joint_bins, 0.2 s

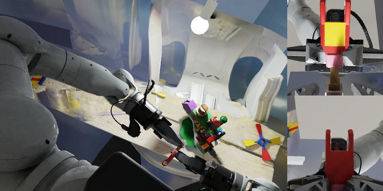R joints -84 -36 33 -98 -89 -40 -50, 194 -7 268, -13 99 0, -3 -1 100, 13. L joints 41 -35 17 -92 70 -26 54, 220 6 268, -13 -99 0, 1 0 -100, 29. Camera 78 26 972, 27 19 -94, 59 -81 0

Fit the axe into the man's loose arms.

128 127 128 129 128 128 128 0 128 128 128 128 128 128 128 97
